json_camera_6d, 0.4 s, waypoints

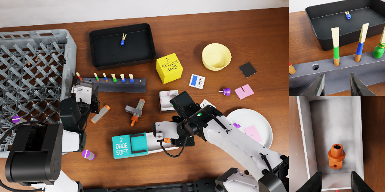R 100 145 853, -30 37 88, -10 -93 36, 33. L -196 -28 918, 21 -73 66, 98 20 -9, 28. Camera 915, -1 -36 -93
{"right": {"position": [0.100, 0.145, 0.853], "rotation": [-0.948, -0.019, -0.318, -0.101, -0.929, 0.356], "gripper": 0.033}, "left": {"position": [-0.196, -0.028, 0.918], "rotation": [0.065, -0.659, -0.749, 0.976, 0.198, -0.089], "gripper": 0.028}}

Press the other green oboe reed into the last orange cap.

{"right": {"position": [0.100, 0.145, 0.853], "rotation": [-0.948, -0.017, -0.319, -0.103, -0.929, 0.355], "gripper": 0.034}, "left": {"position": [-0.196, -0.030, 0.916], "rotation": [0.066, -0.655, -0.753, 0.977, 0.197, -0.085], "gripper": 0.028}}
